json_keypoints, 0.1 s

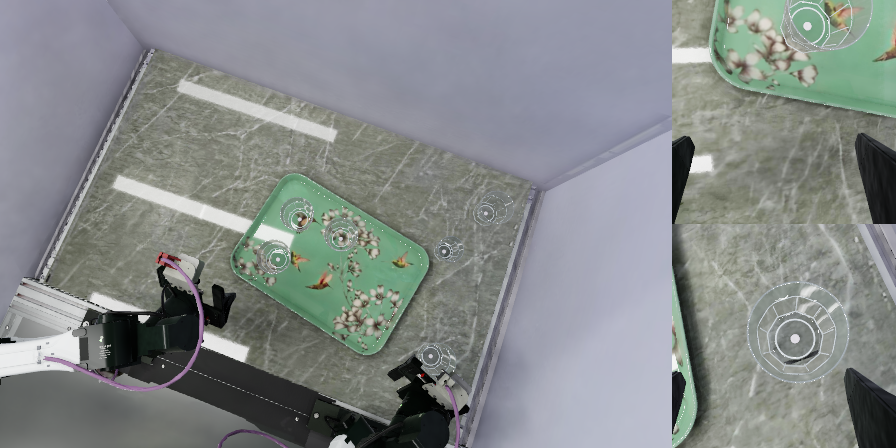R 202 -404 177, 77 -31 -57, -38 -93 -1, 86. L 209 81 214, 74 -13 -66, 1 -98 20, 86. Camera 281 -163 1121, 16 6 -99, 35 -94 0
{"right": {"points": [110.4, -367.0, 244.7, 222.4, -354.6, 177.4, 182.0, -453.0, 176.1]}, "left": {"points": [120.0, 96.4, 293.6, 209.3, 29.0, 224.8, 208.6, 133.4, 204.0]}}

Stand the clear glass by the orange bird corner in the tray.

{"right": {"points": [100.4, -371.9, 223.5, 208.2, -354.5, 150.6, 171.2, -454.3, 149.9]}, "left": {"points": [103.5, 121.3, 293.6, 188.6, 54.7, 219.1, 187.2, 159.4, 199.9]}}
